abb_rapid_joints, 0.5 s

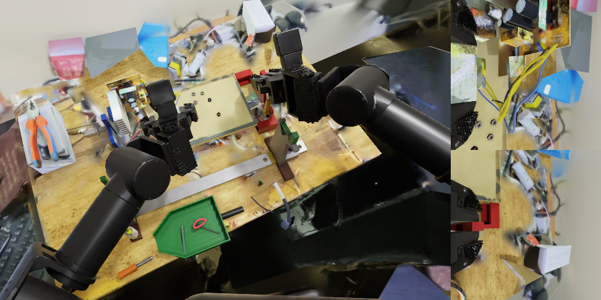R joints -54 -41 60 -86 -84 33 -36, 652 -184 115, 74 11 -66, 15 -99 0, 12. L joints 140 161 131 -85 72 27 61, 618 83 79, 76 9 -65, 14 -99 2, 65. Camera 157 24 823, 40 -9 -91, -21 -98 0
T_ROB_R: MoveAbsJ [-54.1,-40.8,59.7,-86.0,-83.7,33.5,-35.6], vmax, fine, tool0;
T_ROB_R: g_MoveTo 12.1;
T_ROB_L: MoveAbsJ [140.4,161.3,130.5,-84.8,71.7,26.8,60.7], vmax, fine, tool0;
T_ROB_L: g_MoveTo 65.3;

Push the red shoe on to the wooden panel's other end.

T_ROB_R: MoveAbsJ [-55.5,-40.9,59.3,-86.8,-84.7,35.0,-37.0], vmax, fine, tool0;
T_ROB_R: g_MoveTo 0.0;
T_ROB_L: MoveAbsJ [140.4,161.3,130.6,-84.8,71.7,26.8,60.7], vmax, fine, tool0;
T_ROB_L: g_MoveTo 24.7;
